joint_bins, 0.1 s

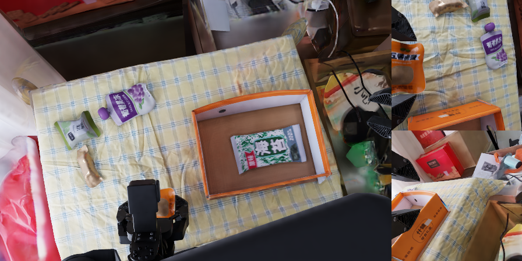R joints 68 -67 -23 -103 -160 33 0, 260 -338 145, 55 59 -59, -74 0 -68, 45. L joints -2 52 -70 -131 69 17 69, 196 100 71, 49 -8 -87, -16 -99 -1, 82. Camera 154 28 935, 18 -4 -98, -23 -97 0

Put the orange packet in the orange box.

128 128 128 128 128 128 128 104 118 118 128 127 139 145 137 190
